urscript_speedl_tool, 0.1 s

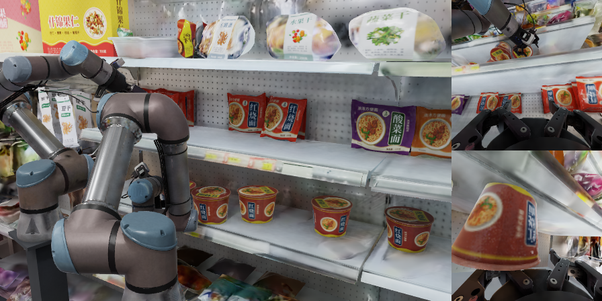R -248 522 1560, 11 21 97, -98 17 7, 88. L -297 184 1468, 57 55 61, -73 0 68, 87. Camera 632, 0 24 97, 100 0 0

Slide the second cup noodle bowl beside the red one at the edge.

speedl(in_tool([-0.029, -0.008, -0.039, 0.01, -0.02, 0.03]), a=5) # right
rq_move(0) # right
speedl(in_tool([0.000, 0.000, 0.000, 0.00, 0.00, 0.00]), a=5) # left
rq_move(0) # left
